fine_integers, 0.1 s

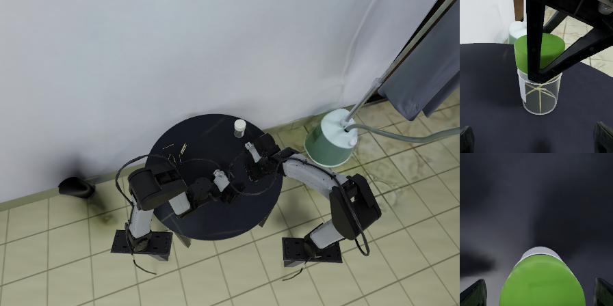R 285 -102 83, 33 24 -91, 58 -81 -1, 72. L 240 -25 62, 56 -79 -24, -81 -58 0, 82. Camera -159 5 962, 50 0 -87, 4 -100 2
28503,-10185,8301,-28118,-8964,-5897,7207,23969,-2515,6235,18789,-9678,14656,8187

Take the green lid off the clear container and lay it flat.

28503,-10185,8301,-28118,-8964,-5897,6358,23979,-2497,6219,18799,-9651,14661,8160
